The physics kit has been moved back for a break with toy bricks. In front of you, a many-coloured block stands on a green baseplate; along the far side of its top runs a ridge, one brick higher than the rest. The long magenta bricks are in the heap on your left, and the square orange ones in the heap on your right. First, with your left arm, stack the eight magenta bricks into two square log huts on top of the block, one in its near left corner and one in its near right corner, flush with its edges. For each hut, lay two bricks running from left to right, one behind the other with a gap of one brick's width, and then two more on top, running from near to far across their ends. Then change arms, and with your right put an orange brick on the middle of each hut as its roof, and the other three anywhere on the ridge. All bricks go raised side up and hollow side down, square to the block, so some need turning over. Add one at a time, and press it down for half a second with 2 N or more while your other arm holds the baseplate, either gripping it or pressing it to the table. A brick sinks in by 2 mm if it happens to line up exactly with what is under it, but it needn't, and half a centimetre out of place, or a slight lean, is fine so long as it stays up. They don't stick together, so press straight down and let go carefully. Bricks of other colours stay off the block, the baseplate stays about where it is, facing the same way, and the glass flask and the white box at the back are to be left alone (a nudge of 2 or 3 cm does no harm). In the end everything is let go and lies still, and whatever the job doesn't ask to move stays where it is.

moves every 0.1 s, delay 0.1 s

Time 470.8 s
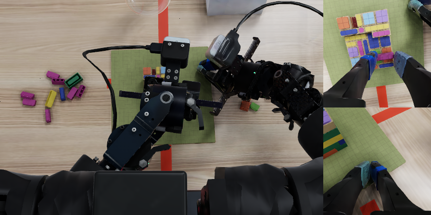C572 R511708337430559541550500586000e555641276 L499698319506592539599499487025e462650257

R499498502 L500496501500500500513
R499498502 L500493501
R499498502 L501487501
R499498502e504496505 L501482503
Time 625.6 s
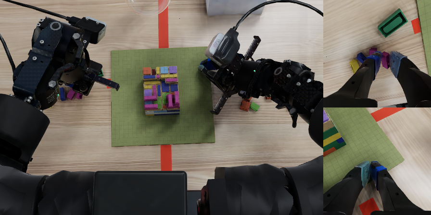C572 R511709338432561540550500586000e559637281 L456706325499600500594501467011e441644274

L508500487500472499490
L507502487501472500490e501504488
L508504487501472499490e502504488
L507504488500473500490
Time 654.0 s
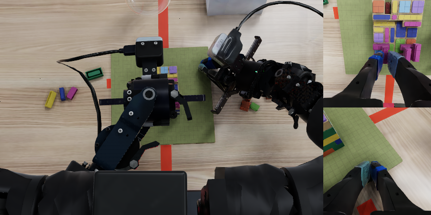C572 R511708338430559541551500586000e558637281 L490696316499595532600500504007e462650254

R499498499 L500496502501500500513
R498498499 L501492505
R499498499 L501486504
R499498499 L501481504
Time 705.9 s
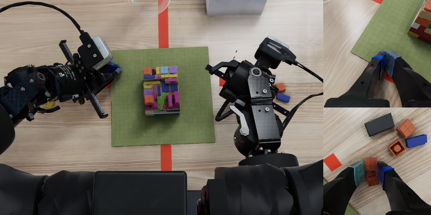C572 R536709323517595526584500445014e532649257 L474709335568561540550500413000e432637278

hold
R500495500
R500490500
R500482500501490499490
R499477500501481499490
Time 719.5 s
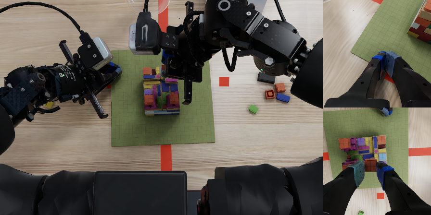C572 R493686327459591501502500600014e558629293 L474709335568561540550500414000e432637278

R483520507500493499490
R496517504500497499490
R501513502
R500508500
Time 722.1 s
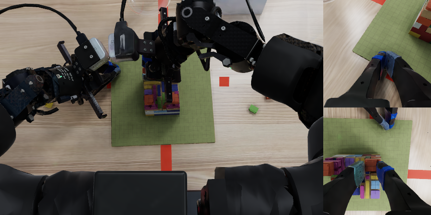C572 R486696329460592498495499600014e547631296 L474709336570559542551500414000e433638279

R507505499 L498507495499501503500
R506505499 L498507495499501503500
R506505499 L498507495499501502500
R507505499 L498507495498501502500
R507505499 L498507495498501503500
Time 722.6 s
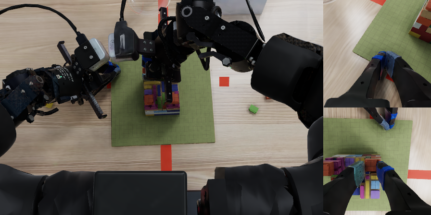C572 R486696329460592498494500600014e547631296 L474708336570558542551500414000e433638279

R507505499 L498507495498501503500
R506505499 L498507495498501503500
R506505498 L498507495498501503500
R507505499 L498507495498501503500
R506505499 L498507495498501503500
R505505498 L498507495499501503500
R505504499 L498507495499501503500
R505504498 L498507495498501503500
R505504498 L498507495498501503500
R505504498 L498507495498501503500
R505504498 L498507495498501503500
R505504498 L498507495498501503500
R505504498 L498507495499501503500
R505504498 L498507495499501503500
R505504498 L498507495498501503500
R501501499500500499490 L498507495498500503500
R498498501500500501490 L498507495498500503500
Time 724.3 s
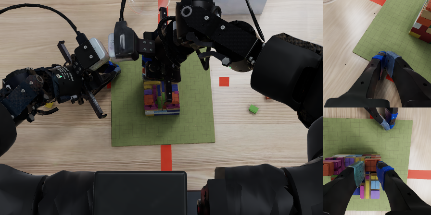C572 R486696329461592498494500600014e547631296 L474709336570558542551500414000e433638279

R498498501 L498507494499501503500
L498507494498501503500
R500499501500500500517 L499503496498501503500
R500499501500500500517 L501498499498501503500
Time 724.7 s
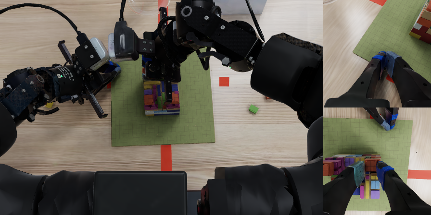C572 R486696329461592498494500600015e547631296 L474709336570559542551500414000e433638279

R499496501500500501513 L501498498
R497492501
R498486502
R498481503
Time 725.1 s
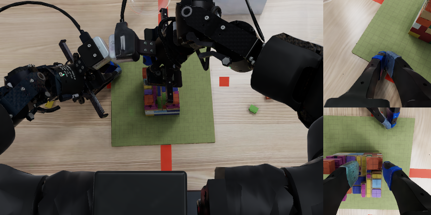C572 R487696328462592497494501600030e547631296 L474709335568561540550501414000e432637278

R505478503
R510477503
R529483501503500492493
R542487499502499483493
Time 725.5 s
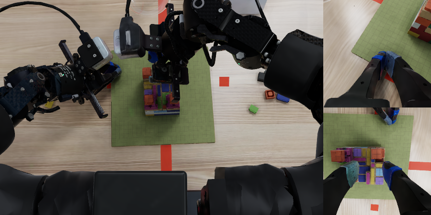C572 R491690327464593496494502600029e552629296 L474709335568561540550500413000e432637278

R548493497502498480495
R548498497503498480500
R550503495502498480500
R549504495502498480500
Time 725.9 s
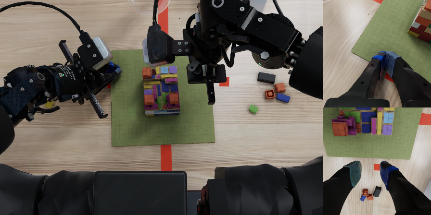C572 R511689326492600499492501600023e559626295 L474709335568561540550500413000e432637278

R549507496502498480500
R549509496502498479500
R548513495502499479500
R547517494502499479500
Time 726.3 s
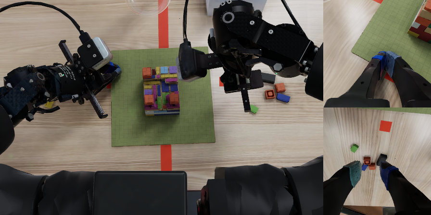C572 R531693325521598503489500599023e562625293 L474709335568561540550500413000e432637278

R539520493501499479500e493515491
R530519495501499479500e486519492
R510516496500500489500
R500512499
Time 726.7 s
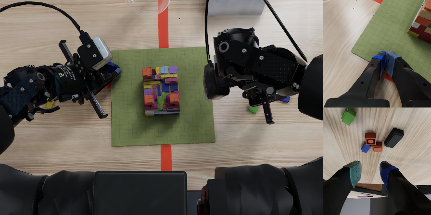C572 R546700323548587506487500599023e560629291 L474709335568561540550500413000e432637278

R499506502
R498503500
R497501500
R497500500
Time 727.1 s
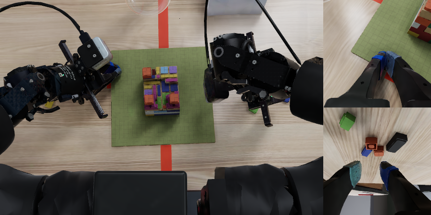C572 R547702323550586506488501599023e558631291 L474709335568561540550500413000e432637278

R497500501
R498500501
R497500501
R498499501
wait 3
R500506500
R500512500502500501500
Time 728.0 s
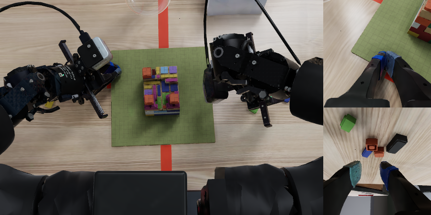C572 R546703323550587506488500599023e558631291 L474709335568561540550500413000e432637278

R500514499
R501513497e493511492
R500510498e492511492
R499510496
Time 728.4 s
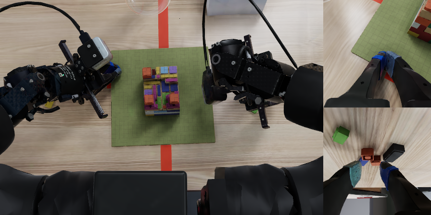C572 R546707324549587509487497599023e556633289 L474709335568561540550500413000e432637278

R500506498
R500504499
R500502499499500500484
R500502498499500500484
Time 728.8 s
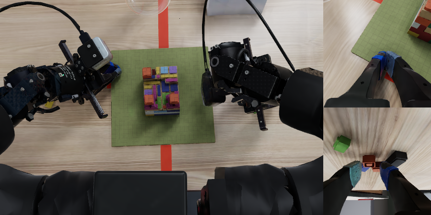C572 R546709323549587508488498599019e555634288 L474709335568561540550500413000e432637278

R500501499499500500492
R500501499499500500493
R500501499500500500493
R500501499500500500494
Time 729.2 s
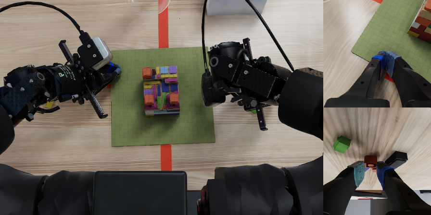C572 R546709323549587508488498599014e555634288 L474709335568561540550500413000e432637278

hold
hold
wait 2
R500496499
R500491499
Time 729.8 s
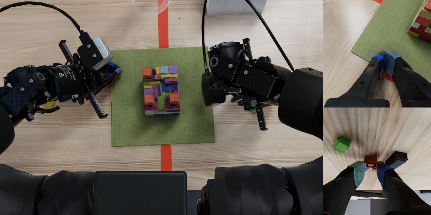C572 R546709323549587508488498599014e555634288 L474709335568561540550500413000e432637278

R495489499499501511490
R490489500498502522490
R488490502499502527490
R486492502500502527490
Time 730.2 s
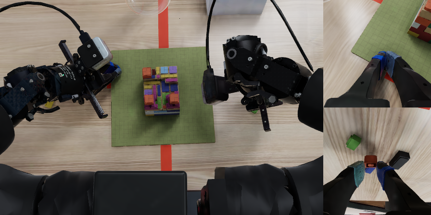C572 R543707321530595503490500599014e562631287 L474709335568561540550500413000e432637278

R485493501500502527490
R486493502499503526490
R487494502499502526490
R487496502500502526490
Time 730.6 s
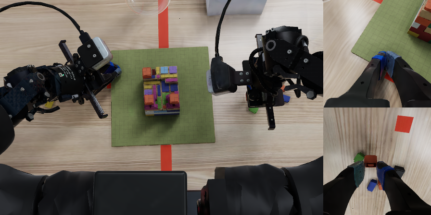C572 R534705320489599499493500600014e570626284 L474709335568561540550500413000e432637278

R492499501500503525490
R490500500500503525490
R491502500500503524490
R491505498500503525490
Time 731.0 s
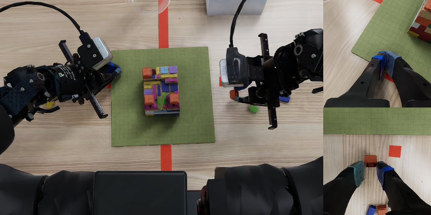C572 R527703320451587499496499600014e572624284 L474709335568561540550500413000e432637278

R492509498500503525490
R492511498500502525490e470527505
R499513499499502513490e473523503
R503513501499503503490
